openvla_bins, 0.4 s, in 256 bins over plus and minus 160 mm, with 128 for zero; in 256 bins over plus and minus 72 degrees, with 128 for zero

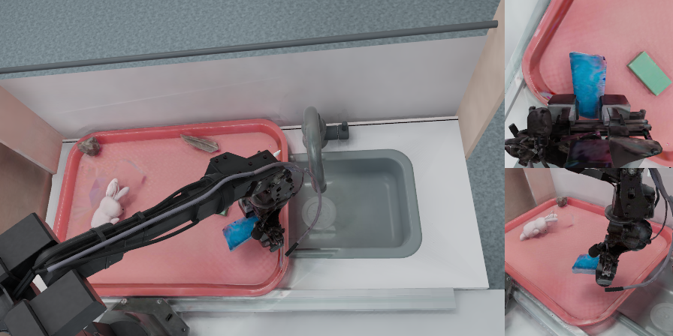R 7 80 680, -5 49 87, -47 -78 41, 19. Camera 711, -20 -38 -90

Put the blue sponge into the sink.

199 147 115 149 143 166 42
